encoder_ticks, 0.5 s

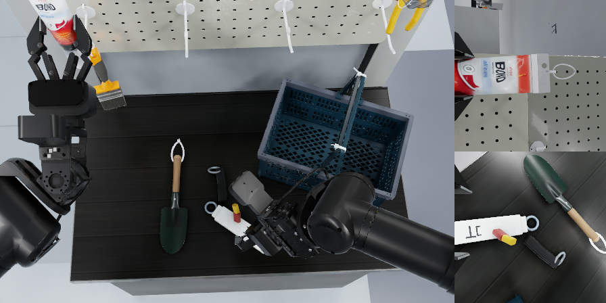R joints -44 -41 76 -101 -80 53 -26, 377 -80 94, 23 30 -93, 72 -69 -4, 62. L joints -34 50 -49 -115 42 -5 48, 588 191 554, 94 -4 34, -4 -100 0, 42. Camera 147 -12 1186, 35 -2 -94, -7 -100 0
1551,1578,2915,901,1133,2650,1756,62,1658,2620,1491,744,2521,1989,2594,42

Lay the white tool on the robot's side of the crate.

1537,1567,2926,883,1171,2680,1792,63,1671,2647,1495,698,2526,1997,2616,0
